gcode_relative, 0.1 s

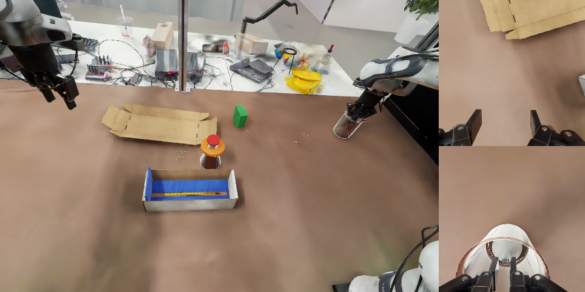R 684 -783 92, 2 -1 -100, -24 -97 0, 17. L 515 341 281, 0 0 -100, -41 -91 0, 64. Camera 3 2 717, 63 -16 -76, -9 -99 13

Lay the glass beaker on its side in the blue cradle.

T1 G91 G1 X0.0 Y0.0 Z0.0 A0.0 B0.0 C0.0 S25.6
T2 G91 G1 X0.0 Y0.0 Z0.0 A0.0 B0.0 C0.0 S64.5
